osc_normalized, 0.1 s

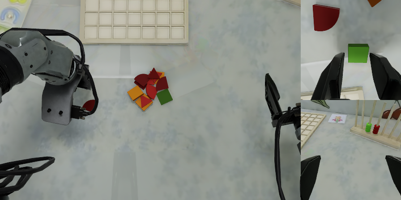R 275 -232 110, 93 19 -32, 20 -98 -1, 82. L 274 157 17, 3 1 -100, 16 99 2, 32. Camera 151 5 686, 13 1 -99, 3 -100 0

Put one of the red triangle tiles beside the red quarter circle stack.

[0.000, 0.000, 0.000, 0.000, 0.000, 0.000, -1.00, 0.007, -0.004, 0.047, 0.002, -0.007, 0.009, 0.26]
